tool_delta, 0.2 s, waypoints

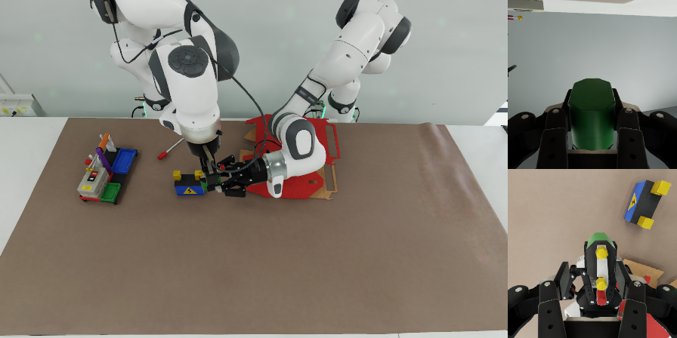R -90 645 464, 3 100 2, -30 -1 96, 56. L -95 702 475, -95 1 -30, 30 1 -95, 37. Camera 891, 3 80 60, 100 -4 0

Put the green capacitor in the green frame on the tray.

R503508504499501500499 L500501501500500500463
